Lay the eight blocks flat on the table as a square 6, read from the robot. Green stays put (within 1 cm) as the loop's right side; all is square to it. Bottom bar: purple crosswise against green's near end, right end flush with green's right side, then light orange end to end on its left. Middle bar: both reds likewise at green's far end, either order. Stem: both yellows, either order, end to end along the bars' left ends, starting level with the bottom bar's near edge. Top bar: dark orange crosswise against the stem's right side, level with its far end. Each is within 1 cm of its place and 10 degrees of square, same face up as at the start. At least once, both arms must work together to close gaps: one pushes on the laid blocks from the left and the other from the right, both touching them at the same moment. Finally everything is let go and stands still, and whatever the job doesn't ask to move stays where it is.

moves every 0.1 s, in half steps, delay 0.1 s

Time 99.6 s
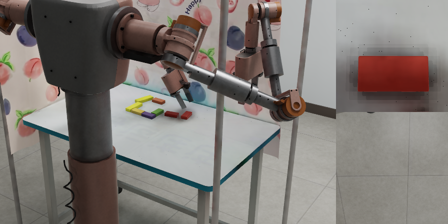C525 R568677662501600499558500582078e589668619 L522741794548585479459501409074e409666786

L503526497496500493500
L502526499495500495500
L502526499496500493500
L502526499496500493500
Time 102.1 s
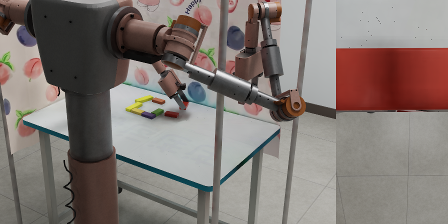C525 R568677662501600499558500582078e589668619 L518741798557581489483498402060e395675789

L459472528502468499500e448548484
L460472526500466500500
L460470526502466501500
L459470528502466501500
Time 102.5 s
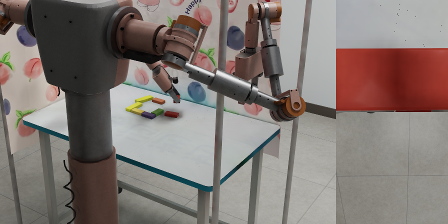C525 R568677662501600499558500582078e589668619 L508735804557582505511499401060e385683788

L459470528502468499500
L466476524502468499500e485528471
L474482518500466500500e499526466
L488492505500480500500
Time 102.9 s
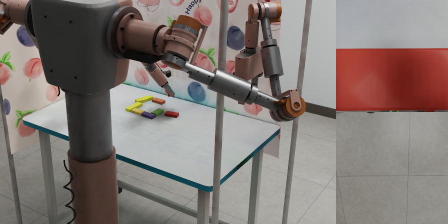C525 R568677662501600499558500582078e589668619 L502731809555582518533499406060e382687785

hold
hold
hold
hold
